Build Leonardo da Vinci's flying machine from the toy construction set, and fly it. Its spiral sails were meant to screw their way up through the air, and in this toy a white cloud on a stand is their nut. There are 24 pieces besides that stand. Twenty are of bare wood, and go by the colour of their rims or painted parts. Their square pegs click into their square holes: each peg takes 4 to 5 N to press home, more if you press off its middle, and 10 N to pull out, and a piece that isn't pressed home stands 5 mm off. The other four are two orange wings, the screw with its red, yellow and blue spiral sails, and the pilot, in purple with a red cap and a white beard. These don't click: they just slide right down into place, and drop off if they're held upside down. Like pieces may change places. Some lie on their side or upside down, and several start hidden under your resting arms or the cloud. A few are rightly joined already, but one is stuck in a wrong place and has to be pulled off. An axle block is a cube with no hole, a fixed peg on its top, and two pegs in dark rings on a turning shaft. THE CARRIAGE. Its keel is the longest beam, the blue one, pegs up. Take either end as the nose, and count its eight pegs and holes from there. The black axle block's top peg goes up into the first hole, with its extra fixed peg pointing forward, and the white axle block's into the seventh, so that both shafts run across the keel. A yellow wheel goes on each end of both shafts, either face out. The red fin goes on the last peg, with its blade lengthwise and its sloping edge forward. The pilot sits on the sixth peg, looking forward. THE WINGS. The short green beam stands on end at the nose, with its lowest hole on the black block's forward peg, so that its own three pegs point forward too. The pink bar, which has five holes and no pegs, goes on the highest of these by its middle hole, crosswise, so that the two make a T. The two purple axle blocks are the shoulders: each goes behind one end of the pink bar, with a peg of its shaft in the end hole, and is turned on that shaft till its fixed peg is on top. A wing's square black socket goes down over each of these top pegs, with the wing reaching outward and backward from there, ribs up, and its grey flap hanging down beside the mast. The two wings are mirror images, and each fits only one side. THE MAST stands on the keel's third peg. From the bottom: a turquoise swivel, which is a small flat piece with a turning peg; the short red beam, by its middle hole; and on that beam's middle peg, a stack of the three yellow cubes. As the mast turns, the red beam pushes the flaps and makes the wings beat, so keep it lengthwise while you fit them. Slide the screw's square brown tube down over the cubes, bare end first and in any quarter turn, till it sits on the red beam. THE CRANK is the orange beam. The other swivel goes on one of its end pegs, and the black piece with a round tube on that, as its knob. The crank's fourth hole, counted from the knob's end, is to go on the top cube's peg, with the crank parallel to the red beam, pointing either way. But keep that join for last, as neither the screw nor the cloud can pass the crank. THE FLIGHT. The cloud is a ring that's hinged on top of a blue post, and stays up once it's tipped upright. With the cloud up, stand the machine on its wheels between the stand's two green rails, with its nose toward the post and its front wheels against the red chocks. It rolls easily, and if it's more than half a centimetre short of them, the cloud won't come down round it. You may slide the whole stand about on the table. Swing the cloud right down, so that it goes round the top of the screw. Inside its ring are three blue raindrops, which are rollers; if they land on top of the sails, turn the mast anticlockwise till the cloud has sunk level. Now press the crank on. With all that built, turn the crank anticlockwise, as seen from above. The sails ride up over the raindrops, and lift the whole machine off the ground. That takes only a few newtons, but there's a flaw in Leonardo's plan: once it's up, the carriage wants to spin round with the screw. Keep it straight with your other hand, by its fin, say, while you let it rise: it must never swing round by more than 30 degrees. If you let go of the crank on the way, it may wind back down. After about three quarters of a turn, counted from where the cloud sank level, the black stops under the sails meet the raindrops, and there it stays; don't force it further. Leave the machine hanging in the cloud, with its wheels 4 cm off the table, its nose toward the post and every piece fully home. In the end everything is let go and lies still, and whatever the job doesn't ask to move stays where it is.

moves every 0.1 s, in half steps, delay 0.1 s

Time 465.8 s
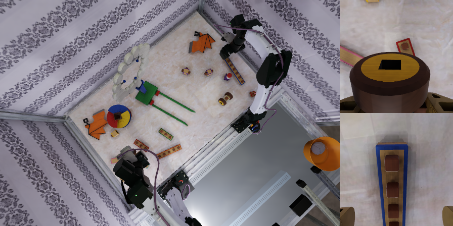C583 R589725368500600500586500551075 L452695218474590533578500562042

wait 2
R494490485502500501500
R489482470503498503500
R488462443507496504500
R484438419510494506500
R476412407518492510500
R472402406522490511500
